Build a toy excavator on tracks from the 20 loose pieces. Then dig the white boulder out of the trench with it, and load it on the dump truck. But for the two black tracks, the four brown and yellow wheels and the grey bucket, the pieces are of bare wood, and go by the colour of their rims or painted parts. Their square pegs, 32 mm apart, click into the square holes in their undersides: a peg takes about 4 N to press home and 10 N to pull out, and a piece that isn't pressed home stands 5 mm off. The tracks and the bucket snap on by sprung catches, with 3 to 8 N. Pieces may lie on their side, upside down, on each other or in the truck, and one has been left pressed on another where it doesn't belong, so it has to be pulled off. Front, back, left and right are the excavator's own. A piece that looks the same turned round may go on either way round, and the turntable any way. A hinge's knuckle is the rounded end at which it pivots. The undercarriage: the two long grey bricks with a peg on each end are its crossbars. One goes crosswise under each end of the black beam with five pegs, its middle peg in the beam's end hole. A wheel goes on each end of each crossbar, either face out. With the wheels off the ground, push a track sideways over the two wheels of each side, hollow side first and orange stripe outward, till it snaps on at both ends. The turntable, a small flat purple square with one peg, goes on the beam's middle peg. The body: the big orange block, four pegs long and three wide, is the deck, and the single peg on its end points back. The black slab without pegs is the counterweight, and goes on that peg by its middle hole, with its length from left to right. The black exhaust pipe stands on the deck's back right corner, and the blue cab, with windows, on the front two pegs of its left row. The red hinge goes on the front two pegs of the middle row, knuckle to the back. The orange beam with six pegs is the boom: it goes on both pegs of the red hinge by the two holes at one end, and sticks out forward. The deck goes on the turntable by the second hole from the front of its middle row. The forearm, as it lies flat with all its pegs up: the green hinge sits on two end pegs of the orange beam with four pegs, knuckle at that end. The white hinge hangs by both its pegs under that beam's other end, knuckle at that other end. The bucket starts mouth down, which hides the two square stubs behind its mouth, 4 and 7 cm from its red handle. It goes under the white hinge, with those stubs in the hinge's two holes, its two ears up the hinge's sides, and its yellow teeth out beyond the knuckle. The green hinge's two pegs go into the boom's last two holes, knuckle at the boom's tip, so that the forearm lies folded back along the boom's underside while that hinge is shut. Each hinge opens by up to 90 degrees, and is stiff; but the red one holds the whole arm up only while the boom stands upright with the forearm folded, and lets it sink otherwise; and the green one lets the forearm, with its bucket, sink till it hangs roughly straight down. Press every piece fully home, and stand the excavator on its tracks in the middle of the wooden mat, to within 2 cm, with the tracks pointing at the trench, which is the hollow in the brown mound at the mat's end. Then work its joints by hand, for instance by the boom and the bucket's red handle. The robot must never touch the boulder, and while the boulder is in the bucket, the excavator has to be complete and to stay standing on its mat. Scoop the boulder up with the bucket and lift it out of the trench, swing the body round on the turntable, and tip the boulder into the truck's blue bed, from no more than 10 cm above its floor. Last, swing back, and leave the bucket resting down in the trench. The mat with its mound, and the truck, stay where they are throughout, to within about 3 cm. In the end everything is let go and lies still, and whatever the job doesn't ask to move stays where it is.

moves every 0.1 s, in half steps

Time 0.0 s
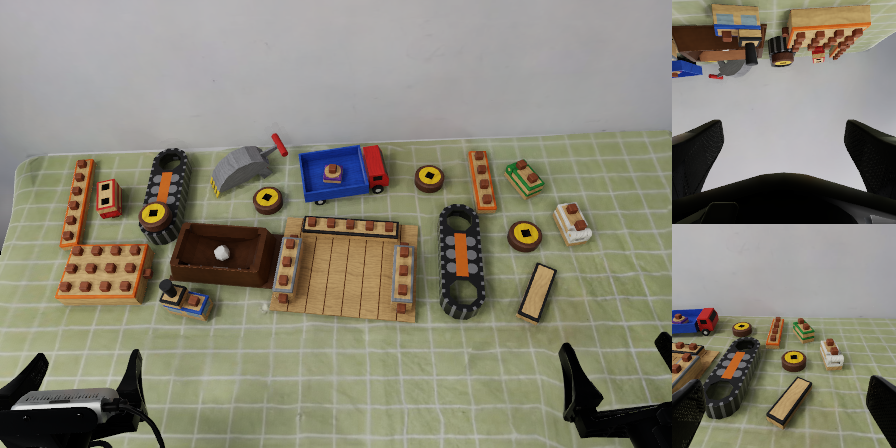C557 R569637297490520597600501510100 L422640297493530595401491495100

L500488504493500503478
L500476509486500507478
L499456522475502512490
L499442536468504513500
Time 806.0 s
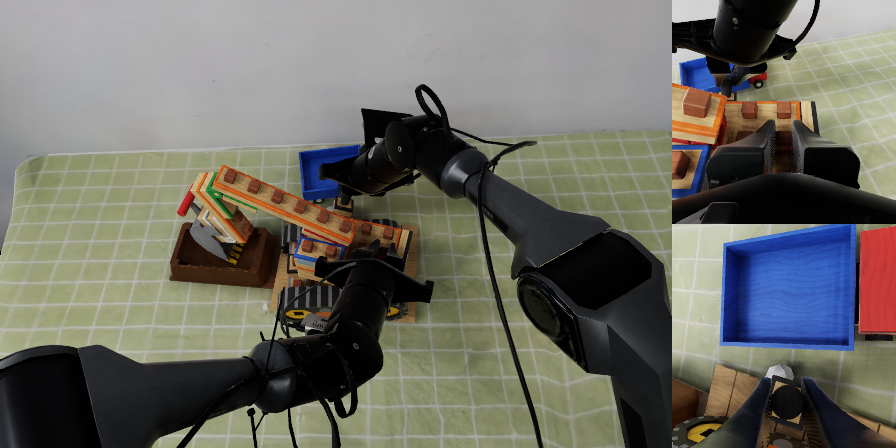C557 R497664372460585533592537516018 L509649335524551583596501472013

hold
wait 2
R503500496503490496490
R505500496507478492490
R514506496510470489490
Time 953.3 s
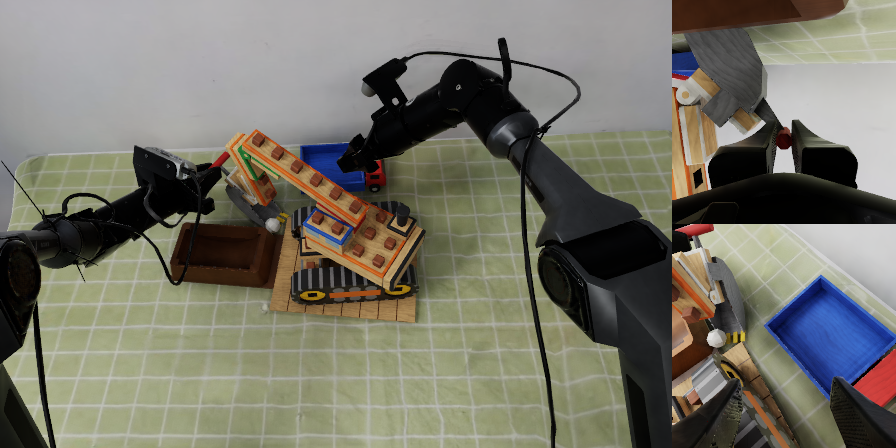C557 R500650377437575521557527577054 L443658380556534575418513555011

L496494500
L496494502
L496494502
L498496501
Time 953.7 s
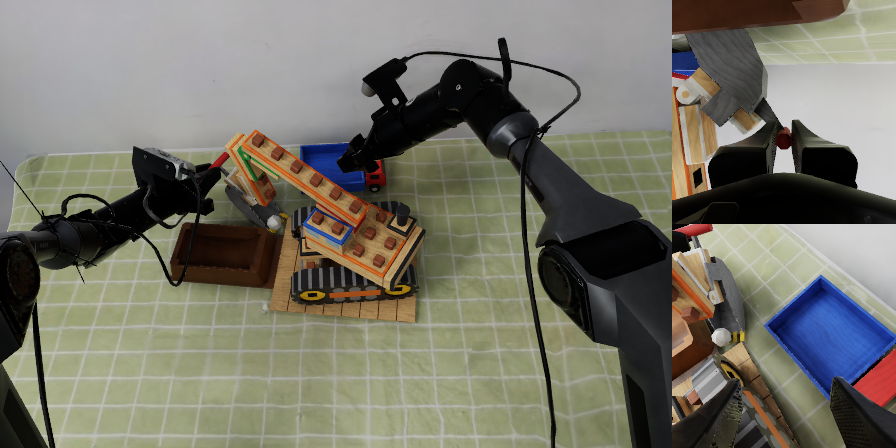C557 R500650377437575521557527577054 L443658379556534575418514555011

L498496501
L499496503
L499496503
L499496503
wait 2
L497500504
L495502504
L494506505
L492508506
L491512509
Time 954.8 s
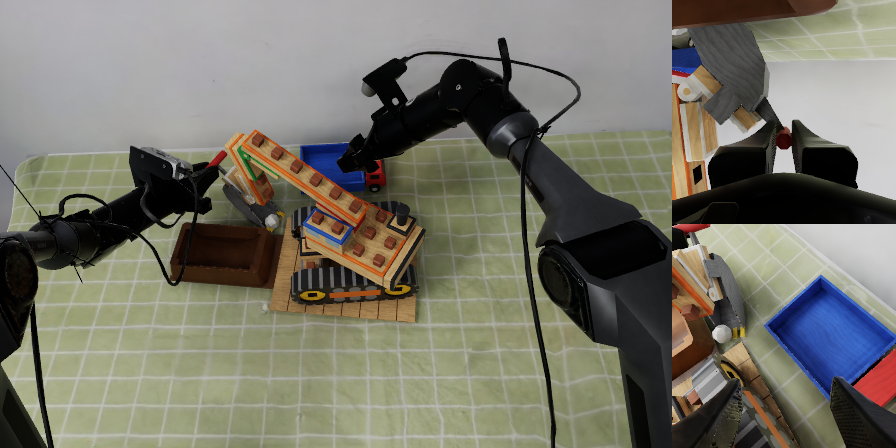C557 R500650377437575521557527577054 L442657380556533576418514555012

L489518510
L489522510
L487524510
L487526510
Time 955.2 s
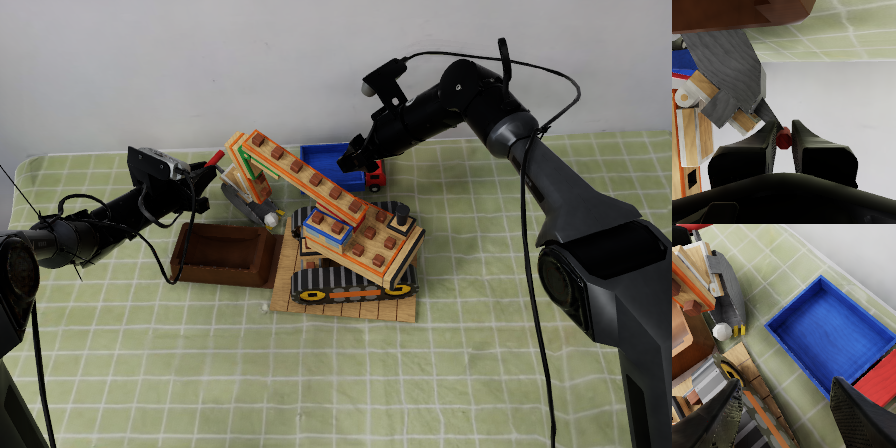C557 R500650377437575521557527577054 L441658381556532576418513555012

L489526510
L492526511
L492526511
L491526509
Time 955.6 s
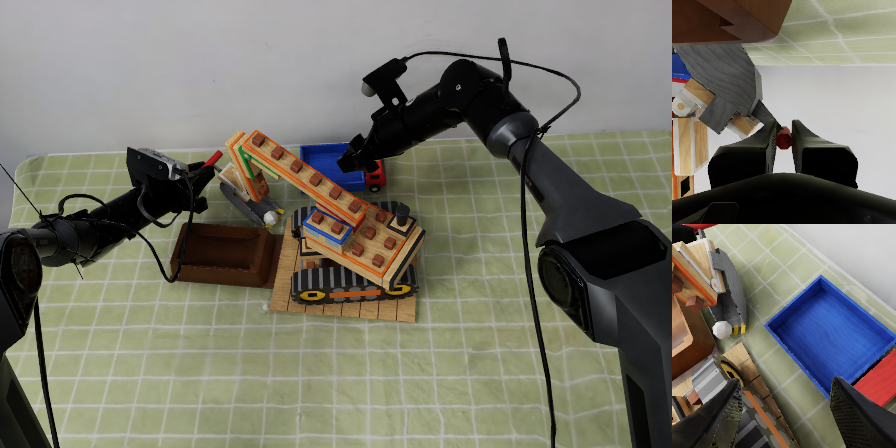C557 R500650377437575521557527577054 L439660382556532576417513555011

L491528509
L491528509
L491528509
L493528508
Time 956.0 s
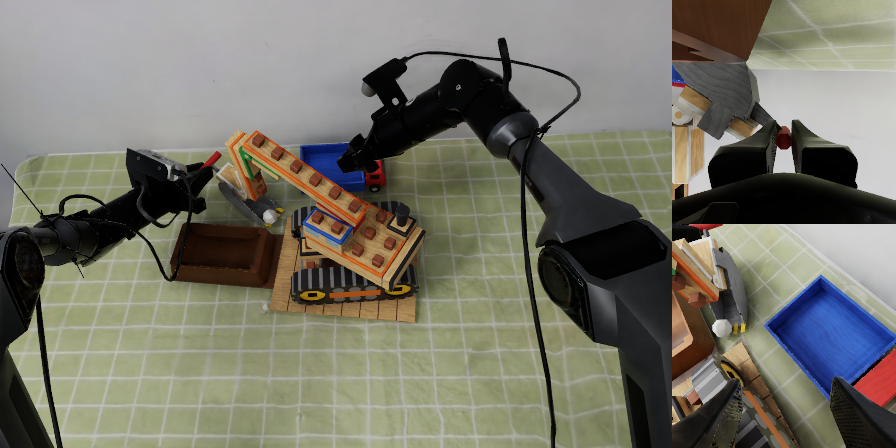C557 R500650377437575521557527577054 L438662384556532576418513555011

L493528510
L493530510
L493532508496502502500
L494532507
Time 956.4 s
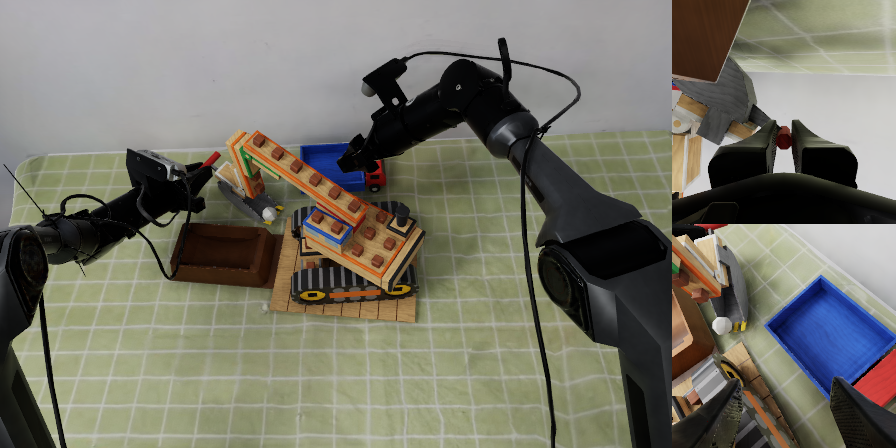C557 R500650377437575521557527577054 L437664385556531577418513555011

L494530507
L497528504
L499526503496502502500
L500524500
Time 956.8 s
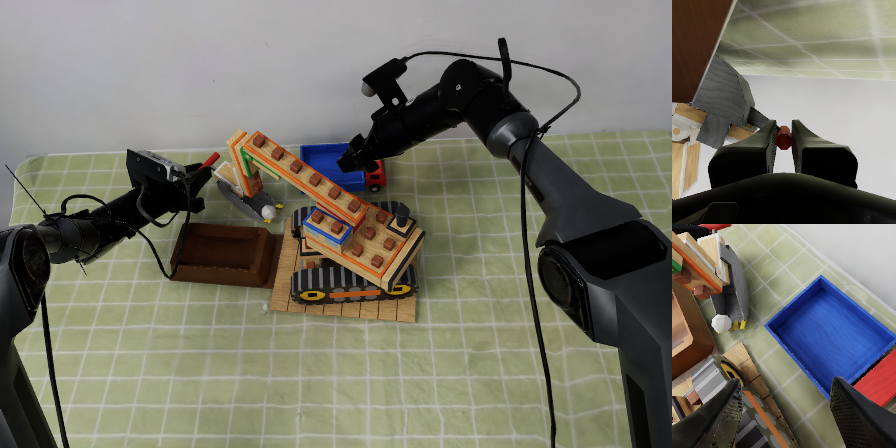C557 R500650377437575521557527577054 L436666386556531576418513555011

L500522500
L502520499
L502520499
L502520499
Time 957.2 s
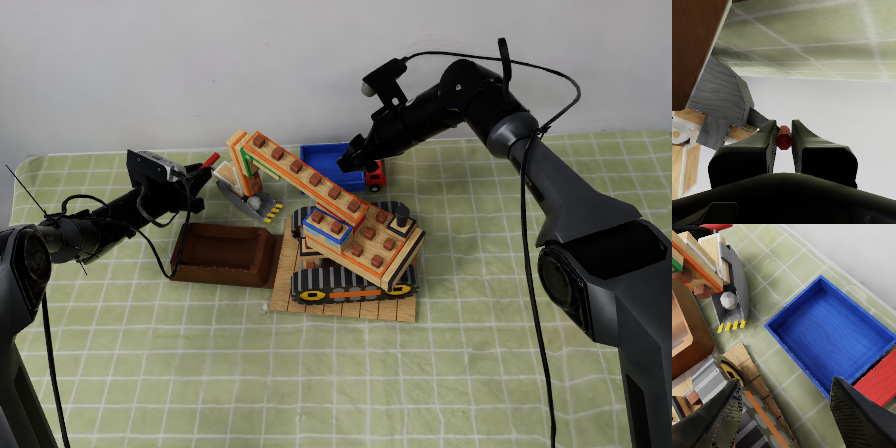C557 R500650377437575521557527577054 L436666387556532576418513556011

L501518497
L503514496
L503512496
L503510496
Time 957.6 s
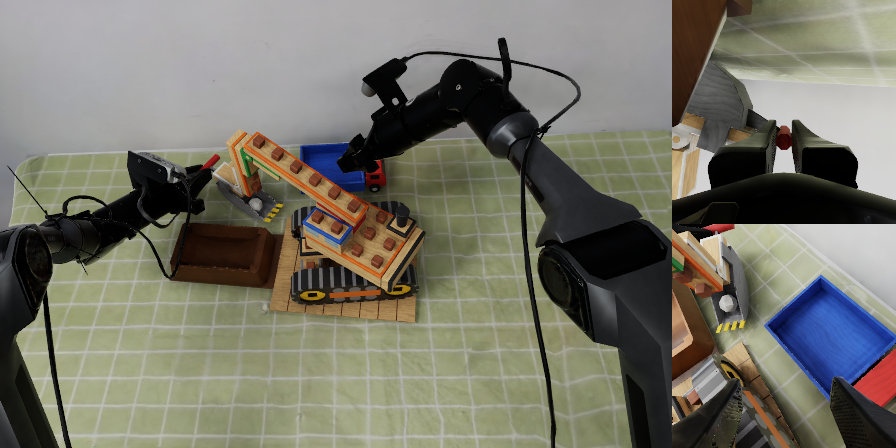C557 R500650377437575521557527577054 L436667387556532576418513555011

L503506496
L503504496
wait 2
R491478495503500501500
R484456490506500499500
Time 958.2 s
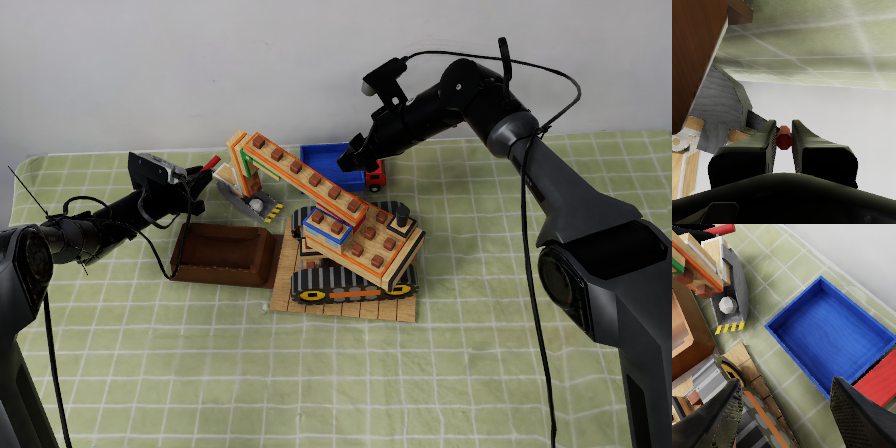C557 R499649377437574522557526578054 L436668387556532576418513555012

R472420478513500499500
R463394469519500498500
R453388456522498501500
R448394449525498502500
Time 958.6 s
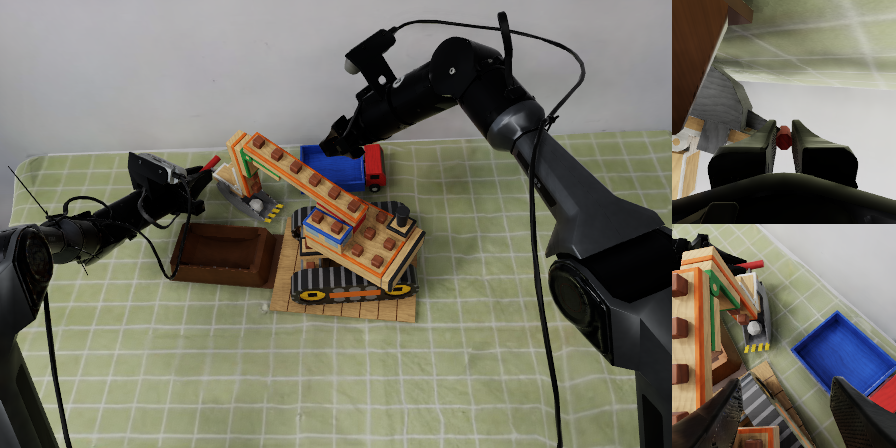C557 R493632371436572528557518580054 L436668387556532576418513555012

R453438447526500503500
R459476451525500502500
R472500464521500501500
R481512474518500500500
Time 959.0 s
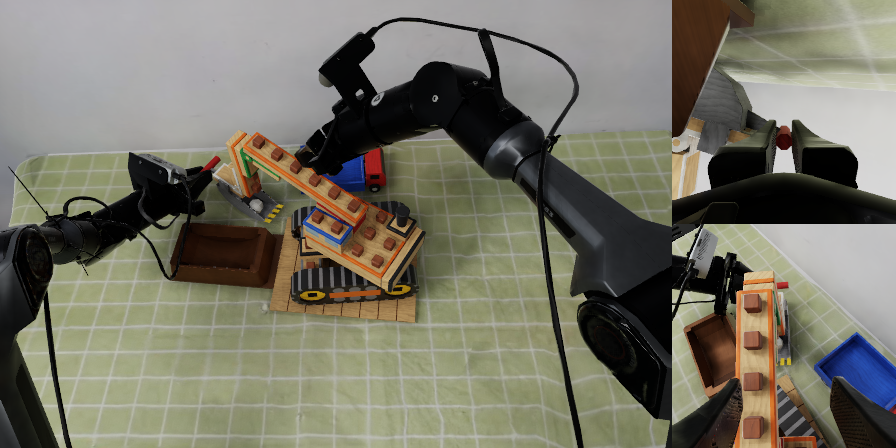C557 R486627362435568536555509583054 L436668386556533576418513555012

R490514478515502500500
R494512483513502500500
R496508486511502499500
R494504492507500501500
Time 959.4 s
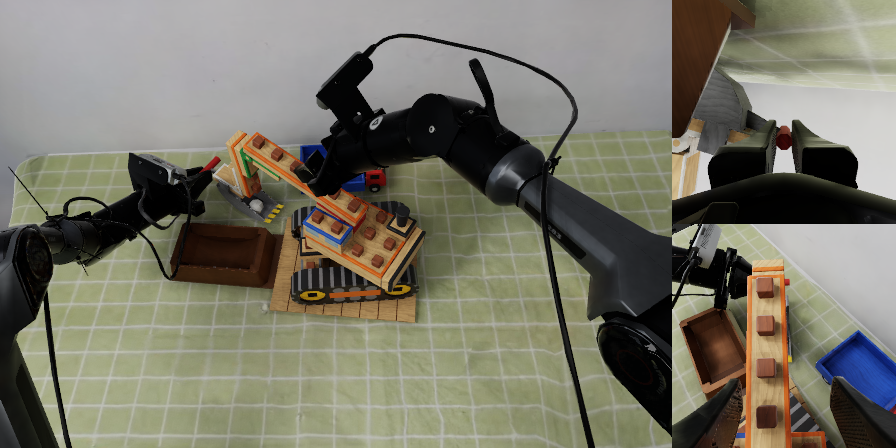C557 R486630359436566540556504583054 L436668386556533576418513555012

R496504491507500501500
R498506490507502501500
R498506490507502501500
R498506490506502499500
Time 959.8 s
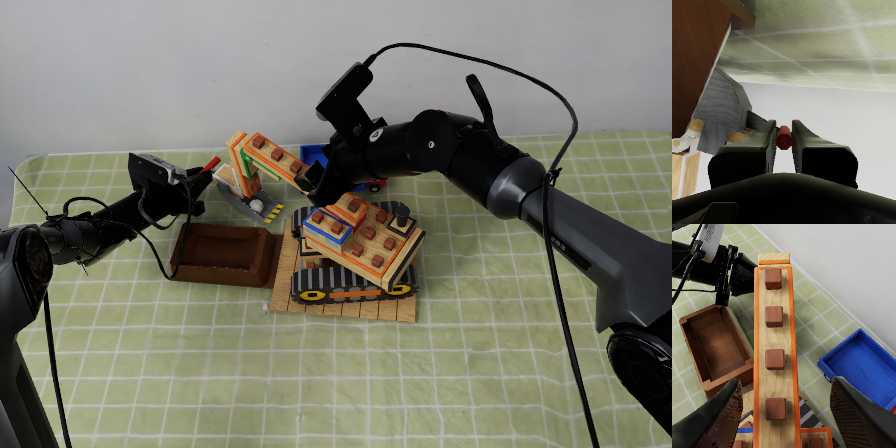C557 R486632357437565542556502583054 L436668386556533576418513555012

R499504494
R498500496
hold
R498496501
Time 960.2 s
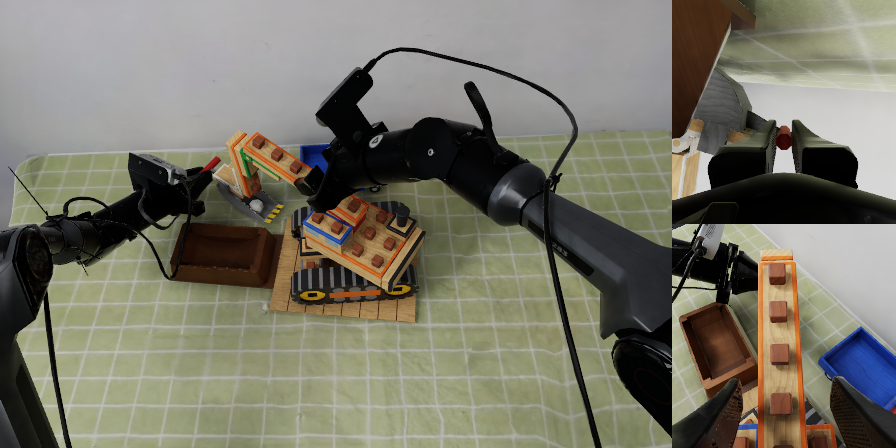C557 R486632356437565543557501582054 L436668386556533576418513555012

R498496501
hold
hold
hold
hold
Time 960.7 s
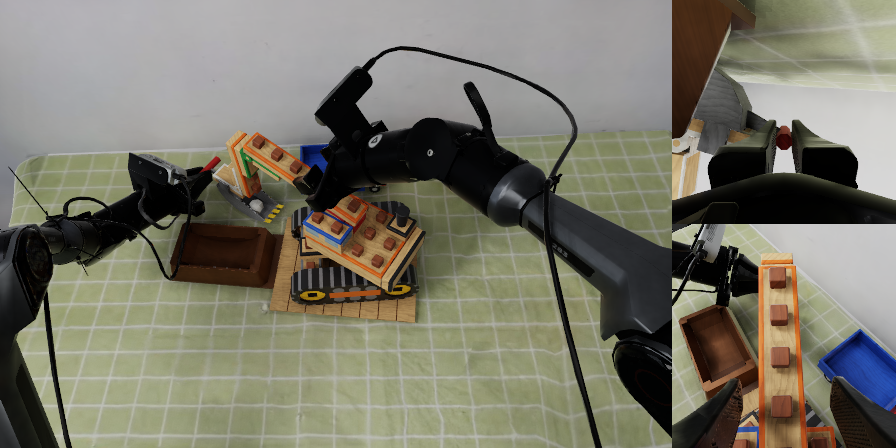C557 R486632356437564543557501582054 L436668386556533576418513555012

hold
R489510505
R480518509
R475524514
R480522514
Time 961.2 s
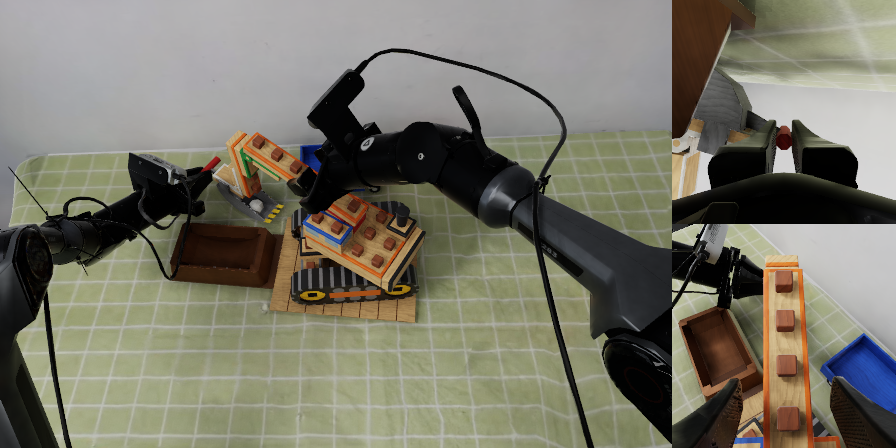C557 R483633357437564543556500583054 L436668386556533576418513555012

R484522514
R487518515
R485518516
R485518516
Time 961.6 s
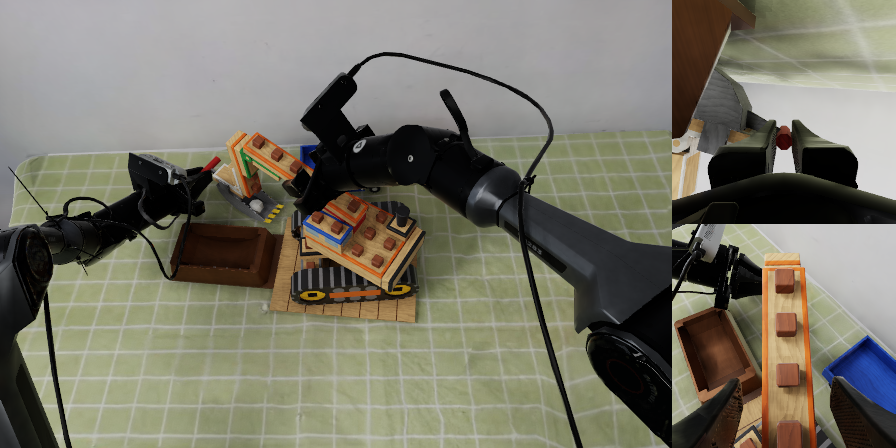C557 R482635358437564543556500583054 L436668386556533576418513555012

R484518514
R486518513
R490514511
R493512510
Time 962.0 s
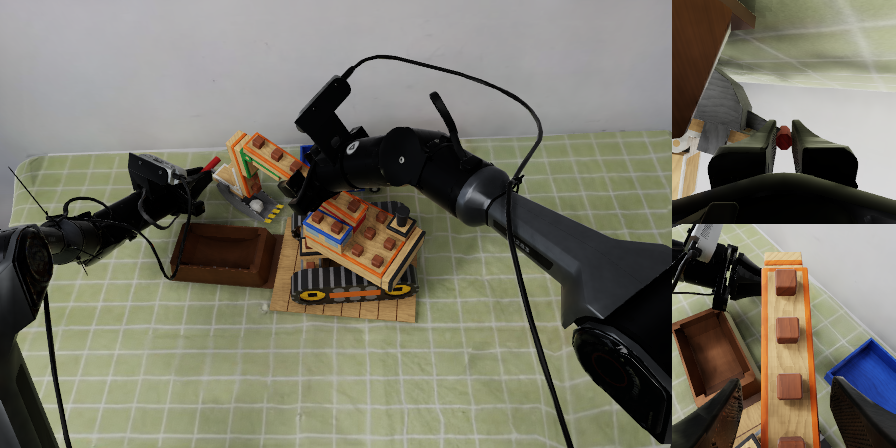C557 R480637359437564543556500583054 L436668386556533576418513555012

R494508507
R496506506
R496506506
R496508506
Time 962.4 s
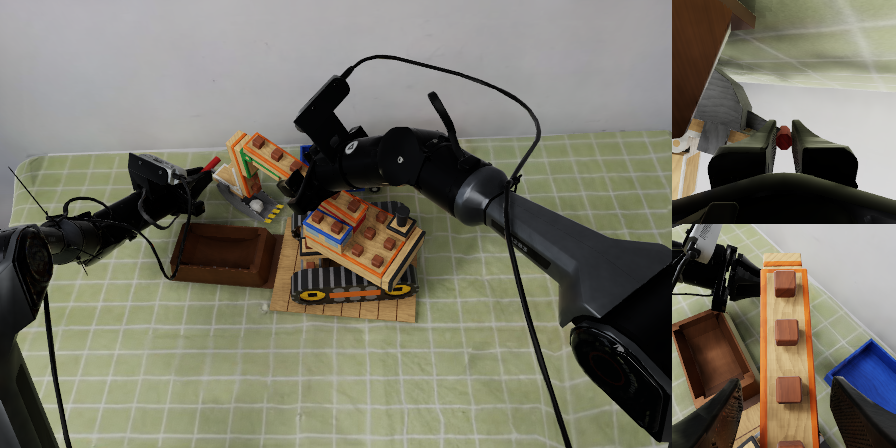C557 R480637360437564543556500583054 L436668386556533576418513555012

R498506505
R499504503
hold
hold
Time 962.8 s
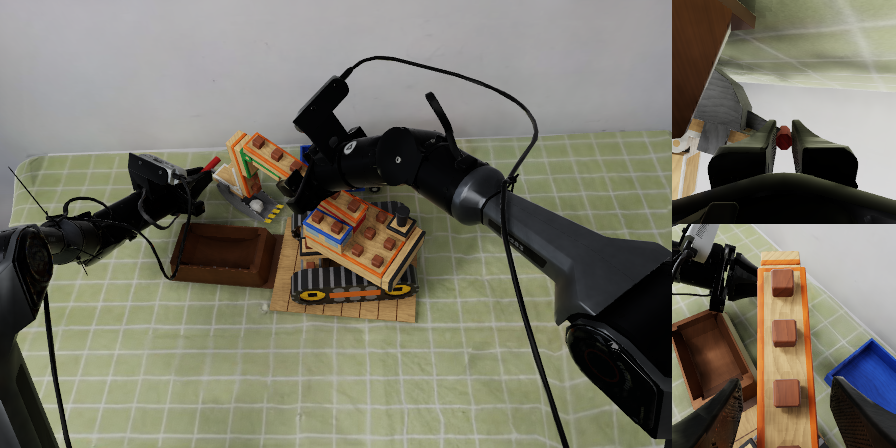C557 R479638360437564543557500582054 L436668386556533576418513555012

R500500500498500501495
R500502500498500501495
R500502500498500501493
R499502498498500501493
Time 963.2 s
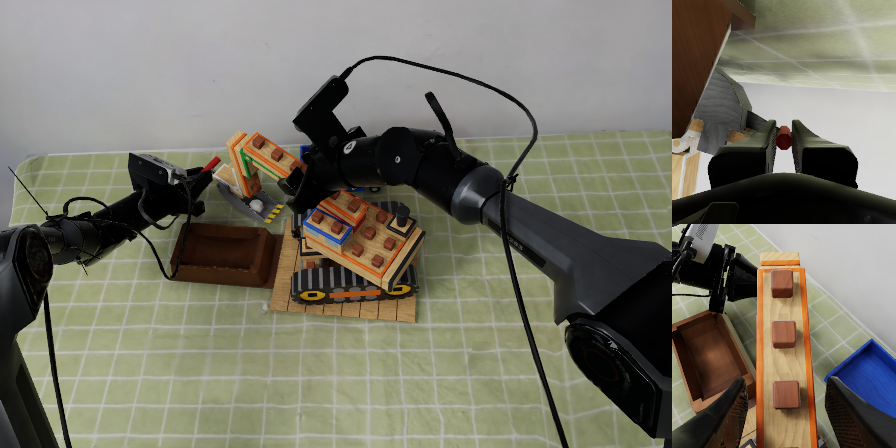C557 R479638360437564543557500582046 L436668386556533576418513555012

R499500498498500501493
R499500498500500500493
R501500497500500500493
R501500497500500500493
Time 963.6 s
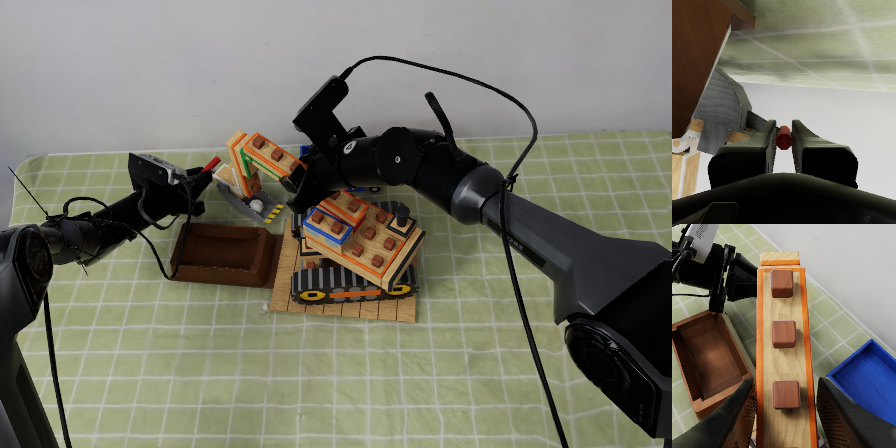C557 R479638360437564543557500582036 L436668386556533576418513555012

R502500499500500500493
R502502499498500501493
R502500499498500501493
R499502498498500501493
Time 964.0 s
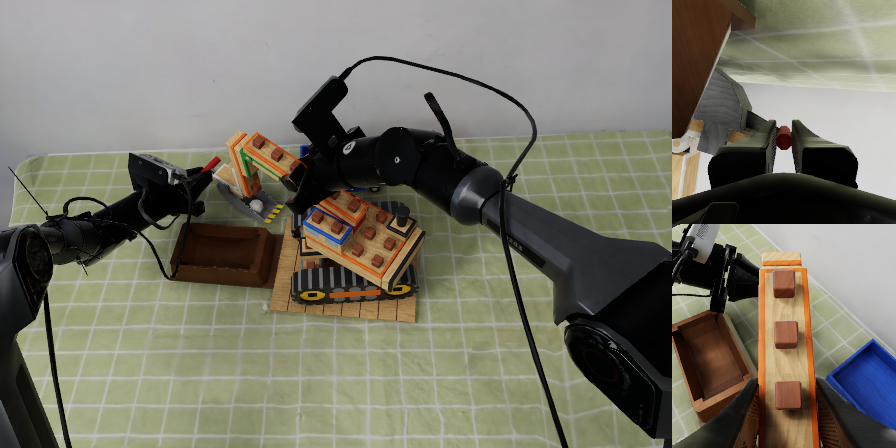C557 R479638360437564543557500582031 L436668386556533576418513555012

R499500498498500501495
R499500498498500501495
R499500498500500500507
hold
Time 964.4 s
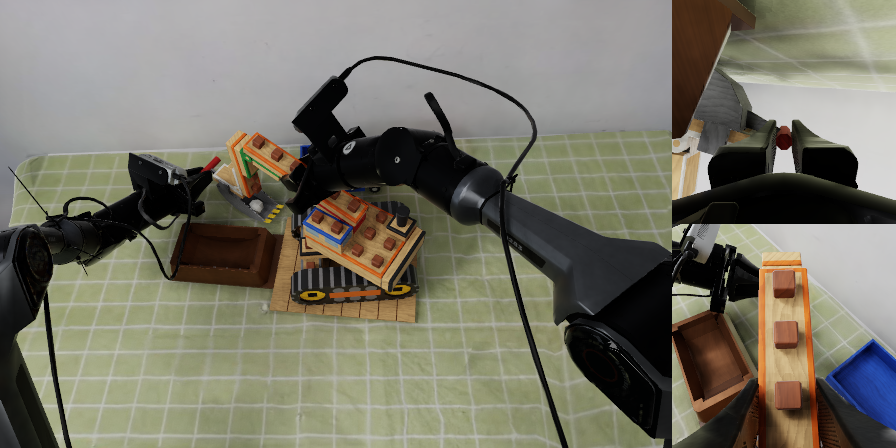C557 R479638360437564543557500582031 L436668386556533576418513555012

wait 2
R502498499 L501496502
R502496499 L501494502
R502492499 L501488502
R503488496 L503482501
R505482496 L503476501503502501500
